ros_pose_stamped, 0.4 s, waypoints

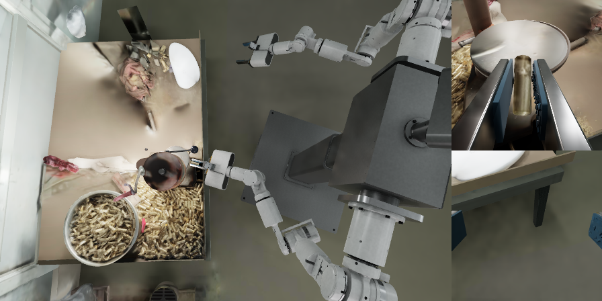R 526 -413 160, 76 1 -65, 0 -100 -2, 94. L 555 194 212, 90 5 -43, 6 -100 0, 14. Base. Camera 374 277 1466, 5 -15 -99, -94 -33 0
right_pose: {position: {x: 0.5256, y: -0.4134, z: 0.1605}, orientation: {x: -0.908, y: 0.006, z: -0.418, w: 0.009}}
right_gripper: {position: 0.0940}
left_pose: {position: {x: 0.5548, y: 0.1939, z: 0.2121}, orientation: {x: -0.845, y: -0.024, z: -0.535, w: 0.017}}
left_gripper: {position: 0.0141}
base: {forward: 0.0000, left: 0.0000, turn_left: 0.000}

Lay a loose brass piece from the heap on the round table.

right_pose: {position: {x: 0.5255, y: -0.4136, z: 0.1602}, orientation: {x: -0.908, y: 0.006, z: -0.418, w: 0.009}}
left_pose: {position: {x: 0.5751, y: 0.1943, z: 0.2101}, orientation: {x: -0.845, y: -0.026, z: -0.534, w: 0.015}}
left_gripper: {position: 0.0000}
